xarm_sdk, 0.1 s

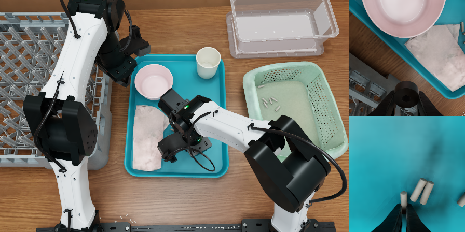R 249 -24 16, 0 -1 -100, 88 48 0, 4. L 392 157 158, -13 -11 -99, -70 -70 17, 21. Camera 9 19 868, 36 1 -93, -2 -100 -1
right.set_servo_cartesian([249.0, -24.1, 15.7, -180.0, 0.4, 118.9])
right.set_gripper_position(40)
left.set_servo_cartesian([391.7, 157.2, 158.3, 170.4, 0.8, -45.0])
left.set_gripper_position(192)

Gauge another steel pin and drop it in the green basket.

right.set_servo_cartesian([248.5, -25.4, 15.9, -179.5, 0.3, 118.9])
right.set_gripper_position(0)
left.set_servo_cartesian([391.7, 156.9, 158.4, 170.5, 0.8, -45.0])
left.set_gripper_position(0)
